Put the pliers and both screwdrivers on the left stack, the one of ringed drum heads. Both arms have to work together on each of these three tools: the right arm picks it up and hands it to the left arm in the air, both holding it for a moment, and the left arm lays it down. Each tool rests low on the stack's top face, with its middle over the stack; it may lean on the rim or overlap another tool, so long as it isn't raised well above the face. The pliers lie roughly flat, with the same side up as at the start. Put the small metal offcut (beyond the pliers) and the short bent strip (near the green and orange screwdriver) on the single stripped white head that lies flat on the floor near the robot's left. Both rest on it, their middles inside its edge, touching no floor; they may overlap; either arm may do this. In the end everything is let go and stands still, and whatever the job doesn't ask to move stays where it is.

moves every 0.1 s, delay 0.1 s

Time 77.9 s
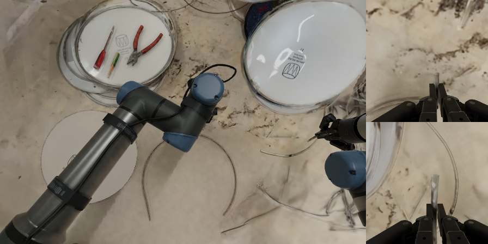C581 R621663262500600500545500411009 L513678284500600499600500500005

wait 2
L494499503
L476499509500497500495
L449499517500493500495
L422499523500488500495
L399500524501485500495
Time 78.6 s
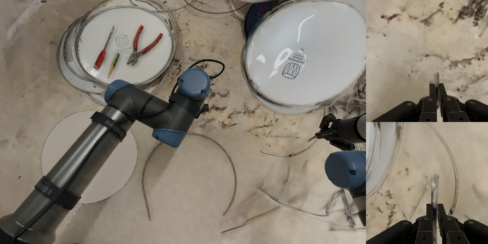C581 R621663262500600500545500411009 L501678288500600499600500505005

L380502519500482500495
L365503509500481500495
L357504496500479500495
L354506481501478500495
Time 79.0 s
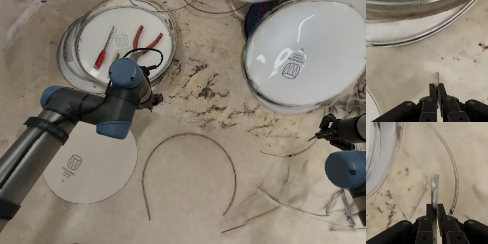C581 R621663262500600500545500411009 L457679295500600499596500528005

L358509465500477500495
L365512450500476500495
L379514438500477500495
L395515430500478500495
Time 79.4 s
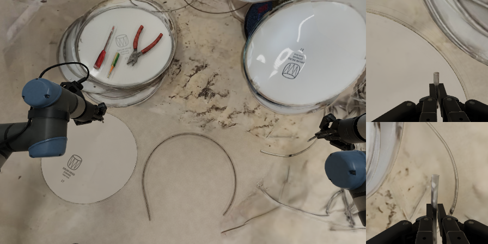C581 R621663262500600500545500411009 L405683282500600499584501555005

L413516427500479500495
L430515428500481500495
L447515434501483500495
L462512444500487500495
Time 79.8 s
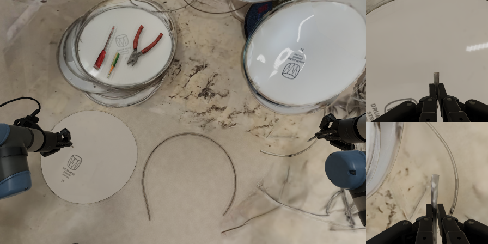C581 R621663262500600500545500411009 L374689256500600499567501574005

L476510457500490500495
L487506474500494500495
L495503488500497500495
L498501497
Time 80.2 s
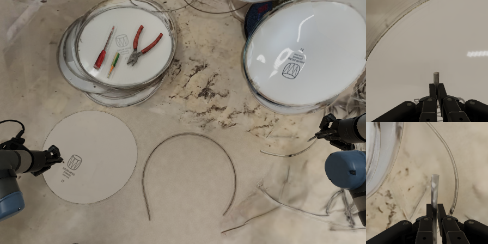C581 R621663262500600500545500411009 L365693242500600499558500582005

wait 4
R494500504500499500491
R478501516500495500491
R453502533500490500491
R426505548500484500491
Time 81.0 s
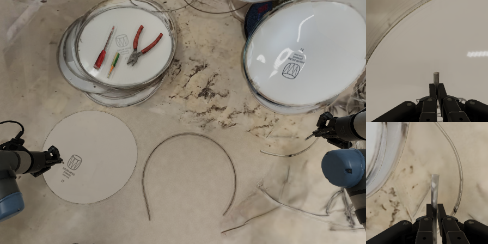C581 R617663266500600500548500412009 L365693242500600499557501582005

R399507556500480500491
R373510557500476500491
R348514551499473500491
R396511530499481500491
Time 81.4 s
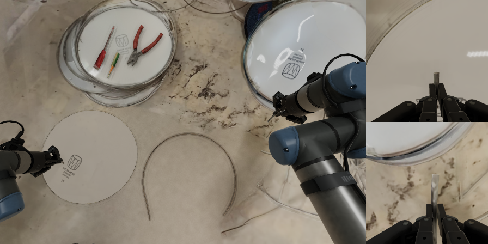C581 R579665286500600500569500428009 L365693242500600499557501582005

R385514519500480500491
R358519509500477500491
R373517507500480500491
R372520491499480499491
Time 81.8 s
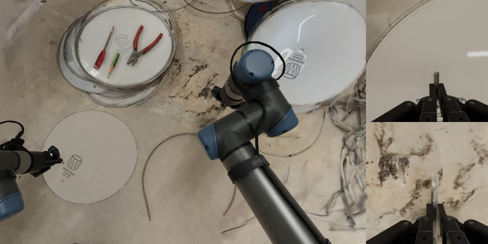C581 R531670294500600500587500450009 L365693242500600499557501582005

R353524474500477500491
R371522475500479500491
R381523462500481500491
R372526447500479499491
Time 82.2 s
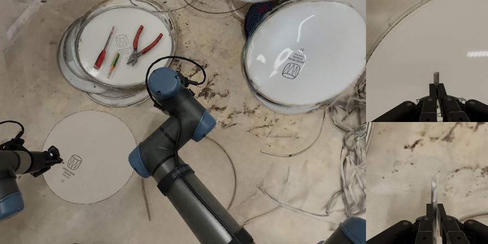C581 R485677288500600500596500473009 L365693242500600499557501582005

R387523451500482500491
R405523447500484499491
R408524439499484500491
R389528421500480500491
